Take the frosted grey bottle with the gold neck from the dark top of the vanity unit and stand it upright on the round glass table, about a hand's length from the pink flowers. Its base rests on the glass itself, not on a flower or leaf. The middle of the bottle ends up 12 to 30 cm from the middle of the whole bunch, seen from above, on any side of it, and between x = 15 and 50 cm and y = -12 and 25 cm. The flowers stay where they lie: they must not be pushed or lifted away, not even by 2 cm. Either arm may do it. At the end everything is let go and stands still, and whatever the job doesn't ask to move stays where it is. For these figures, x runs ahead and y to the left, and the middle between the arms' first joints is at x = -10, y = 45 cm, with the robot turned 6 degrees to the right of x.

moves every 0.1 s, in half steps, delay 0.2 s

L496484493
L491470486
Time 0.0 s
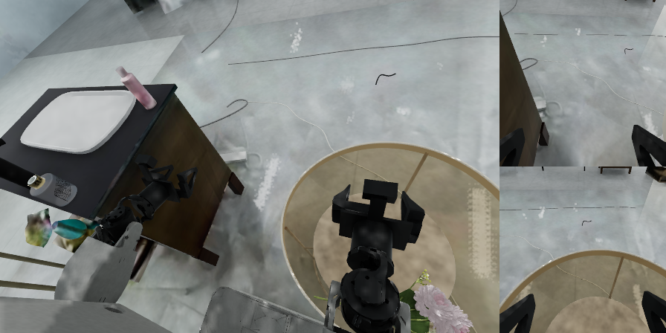C553 R526617303532535588594498466089e468606155 L411622342531539587595497468089e364606189

L479434471503498501500
L469414458503496503500
L453396449505496502500e457468454
L441394446e450464454
L422398446502498506500
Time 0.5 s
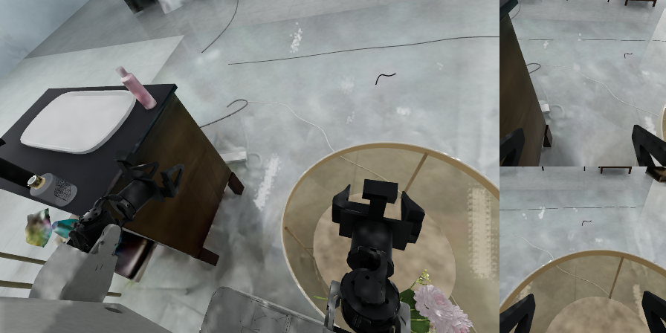C553 R526617303532535588594498466089e468606155 L408607336530537588595497469089e362603185

L415404445
L407420445
L398434449
L384448453497498503500
L381460456495498504500
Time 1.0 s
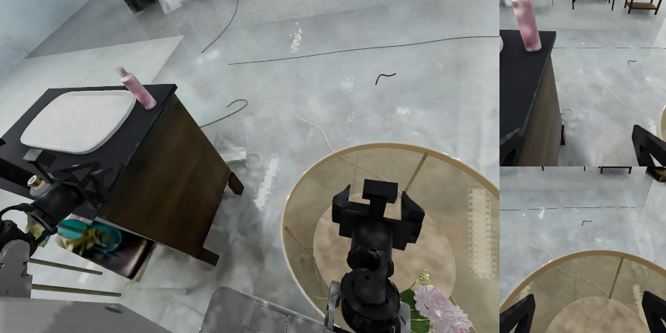C553 R526617303532535588594498466089e468606155 L386582324529535589595499470089e351593173

L377474462495494504500
L374484465494492502500e517474464
L374498472494490502500e533492478
L372508478494484502500
L398514486496488499500
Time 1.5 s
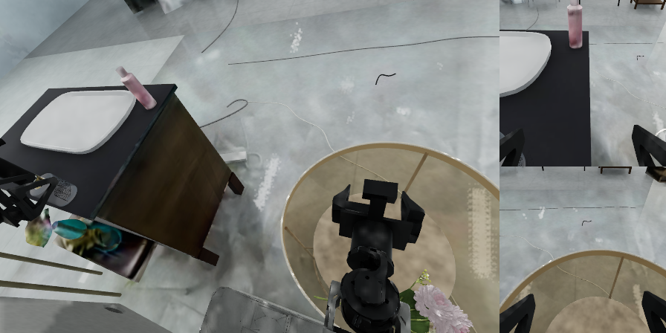C553 R526617303532535588594498466089e468606155 L355572315526539589596501472089e345582163

L416514491496490501500e515514507
L442516492496492501500e526524514
L460508499500492500500
L483506500
L493502498
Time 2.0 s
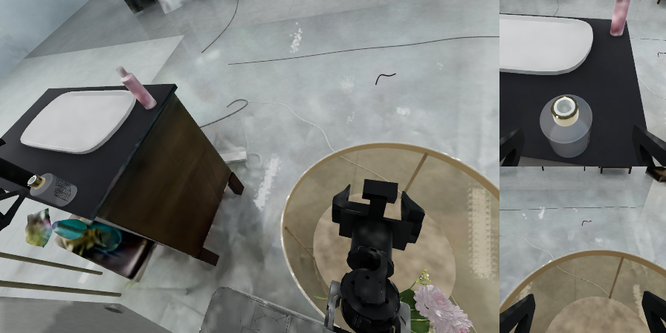C553 R526617303532535588594498466089e468606155 L334575312517541590598500481089e350584163

hold
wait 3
L496510508
L495520516
L493544536
L494556555e499544553
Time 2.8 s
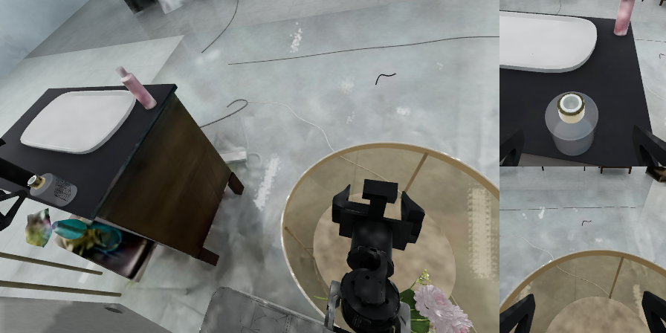C553 R526617303532535588594498466089e468606155 L332577312517542589598500482089e351586164

L497562554e507546552
L500556549
L502544531
L498530520
L497512510501500502460
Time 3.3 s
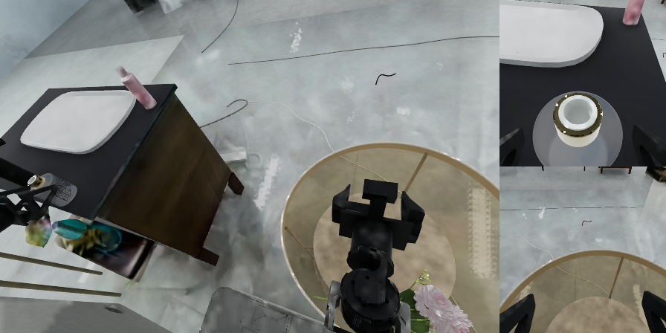C553 R526617303532535588594498466089e468606155 L332591323517541589598499482089e351593172

L502504506500502500460
L501498502500500500460e506506506
L501498502500500500460e508506506
L501498502500500500460
L501498502502500499460
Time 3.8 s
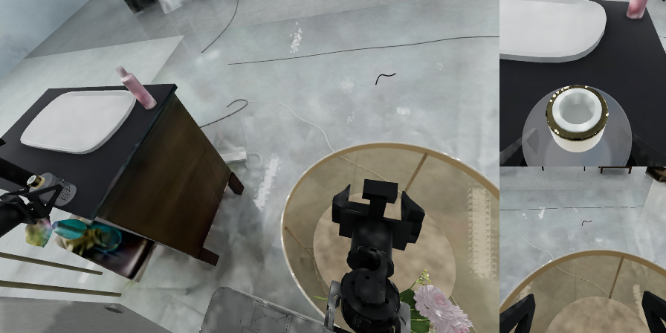C553 R526617303532535588594498466089e468606155 L331593325517542589598500482065e351594174

L500486500
L499474498
L505450484501502502490
L518430473503506501490
L532442453503510501490
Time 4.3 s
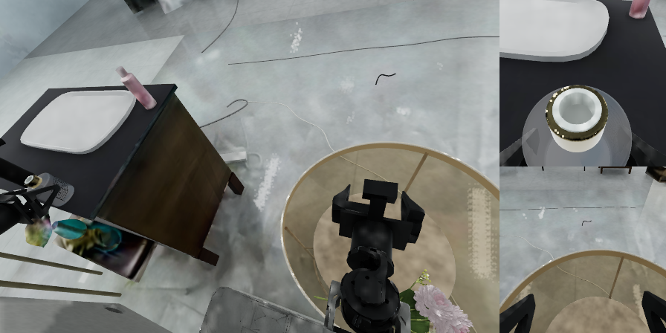C553 R526617303532535588594498466089e468606155 L330591324516543589598499483065e351593174

L539468440502510499490
L531488449499508498490e541476454
L517490464e538488474
L506490487
L506490498
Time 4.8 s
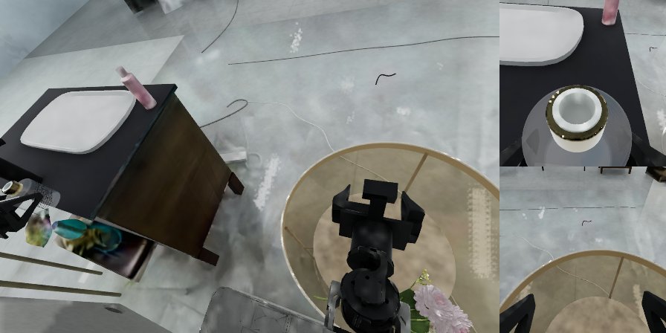C553 R526617303532535588594498466089e468606155 L337583313522543587597499476065e354588165

L503494501
L503494501
L503494501
L503494501
L503494501
L503494501
L503496501
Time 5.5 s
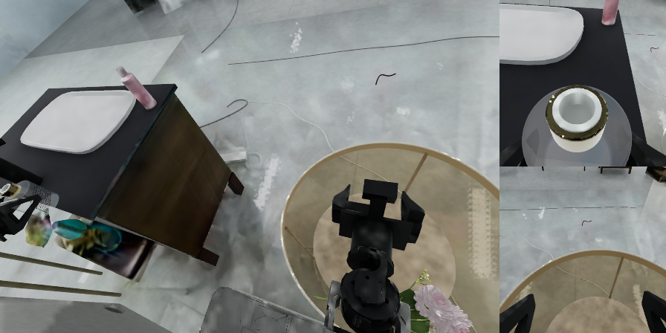C553 R526617303532535588594498466089e468606155 L337582312522543588597499476065e357588164

hold
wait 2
L516494499503506501490
L533492497502510499490
L571488492500518500490
L599486491498524501490
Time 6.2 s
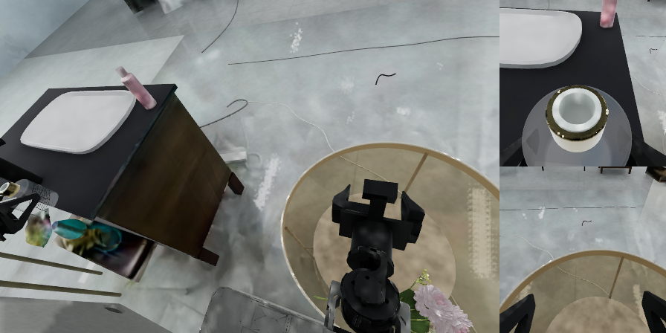C553 R526617303532535588594498466089e468606155 L339581312523542588597500474065e357587164

L626488491500532500490e499498498
L633494494501532502490e498504505
L636508502500530500490
L635518506500530500490
L627538511501530502490
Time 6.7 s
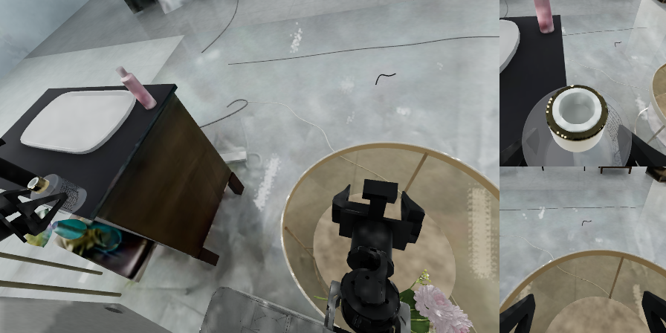C553 R526617303532535588594498466089e468606155 L368580310544542579588499452065e356586163

L623548513503528501490
L620556510502526499490e492530539
L617560508500524500490e500532542
L618562506500524500490
L620562503502526499490
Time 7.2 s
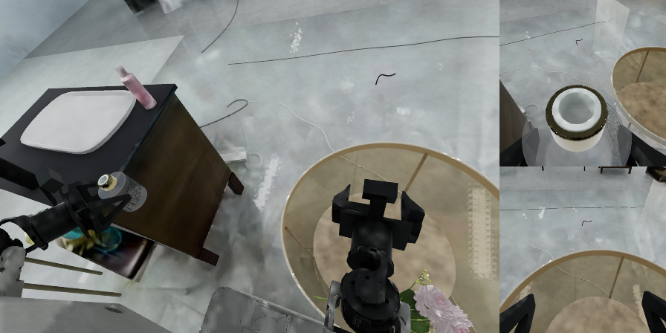C553 R526617303532535588594498466089e468606155 L401592311562543566573499431065e350591170

L615566503503526501490
L614566505503524501490
L618566504503526501490
L617566502502526499490
L614568501502526499490
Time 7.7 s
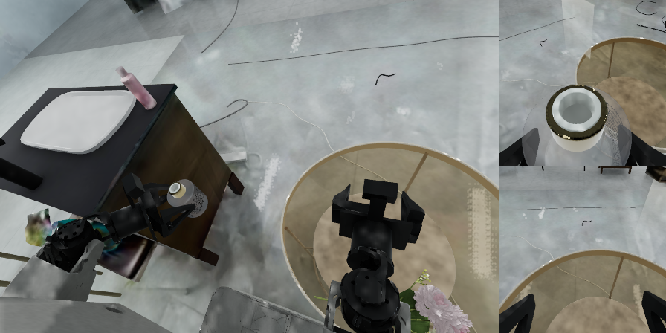C553 R526617303532535588594498466089e468606155 L432609310576542550555499417065e351599182

L616570500501526502490
L618570498501526502490
L616568498502528499490
L615572496502528499490
L614574494502528499490
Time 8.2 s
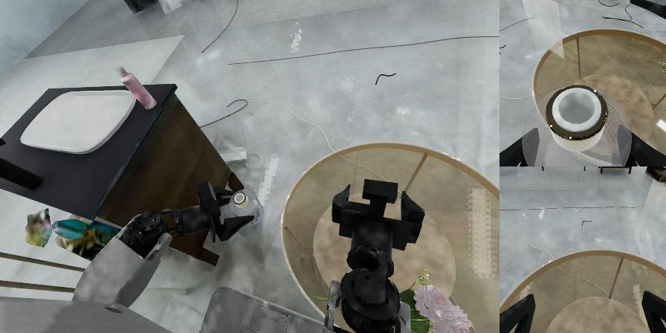C553 R526617303532535588594498466089e468606155 L462628307585543530534499406065e357608199

L614572493502528499490
L616572492502528499490
L613572495502526499490e562520582
L607574497500522500490e567514578
L588572504500514500490
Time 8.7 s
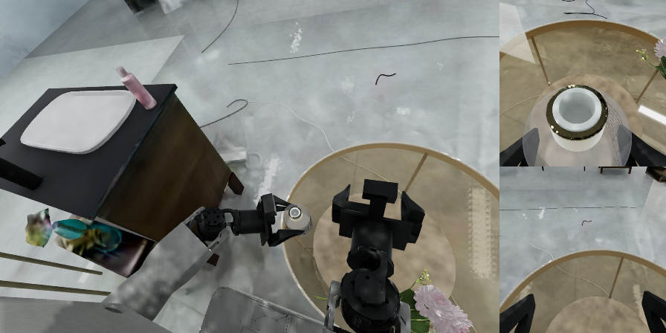C553 R526617303532535588594498466089e468606155 L489648303590543508509500400065e368614217

L573570504500506500490
L556566502
L544562500
L527544499
L514530504e507500525
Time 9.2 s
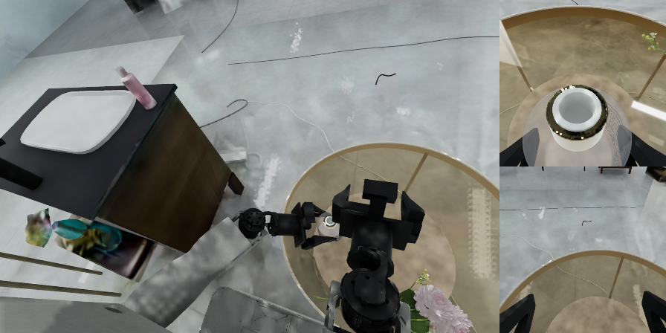C553 R526617303532535588594498466089e468606155 L507668302590543500500500400065e381616229

L508510504501500497527e496500520
L504502505502502499527
L500498506500500500523
L501502502501500502506
L500504500
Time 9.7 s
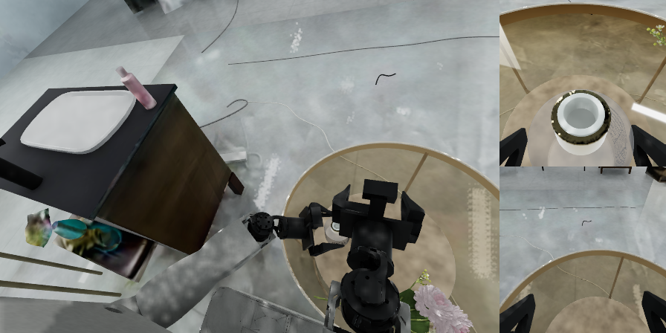C553 R526617303532535588594498466089e468606155 L510672302591542500500500400087e384616232

L497506499
L499506498
L482498498
L466490499
L430476499
L401470496
L394456494
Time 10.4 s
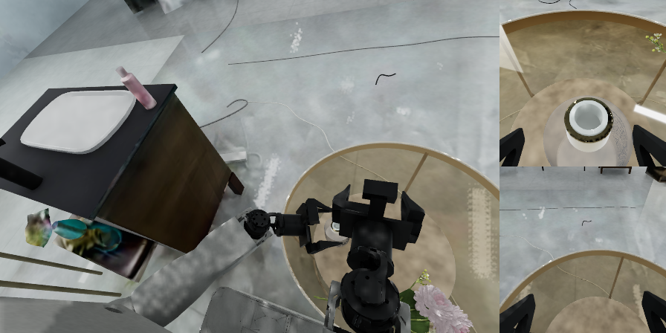C553 R526617303532535588594498466089e468606155 L507667303592540500500501400089e380616231

L404448493
L438454492
L459470493
L484490491
L494502494
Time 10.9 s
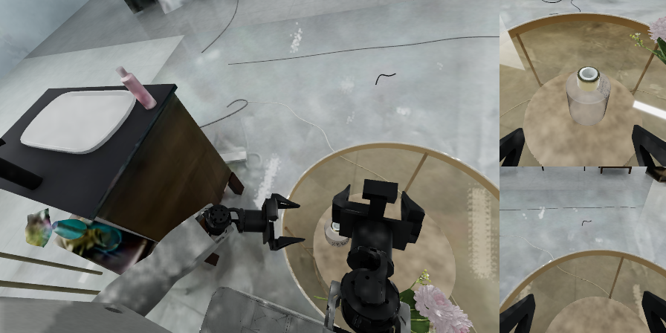C553 R526617303532535588594498466089e468606155 L486655304591542501500502400089e363615226

L499508496
L499508496
L499508496
L499508496
L499506496
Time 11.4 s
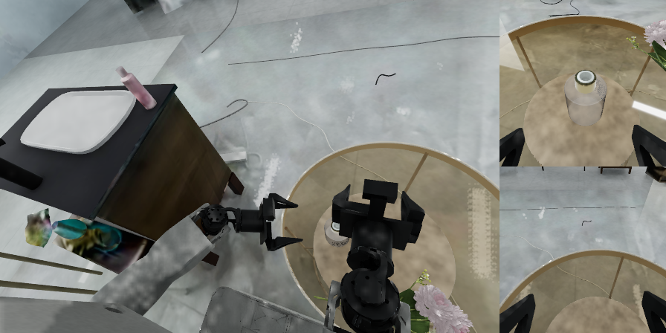C553 R526617303532535588594498466089e468606155 L486653303591541501500502400089e361615225

L499504498
L499504498
hold
hold
hold
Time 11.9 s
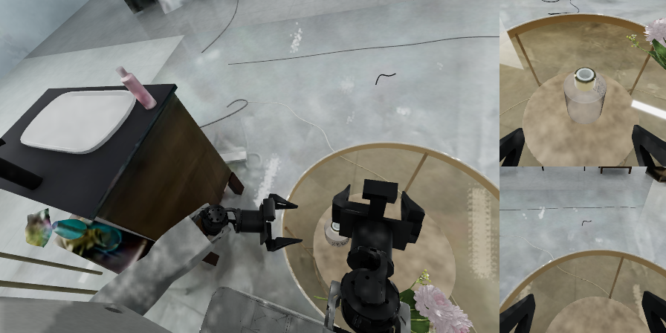C553 R526617303532535588594498466089e468606155 L485654303591542501500501400089e361615225

hold
hold
hold
hold
hold
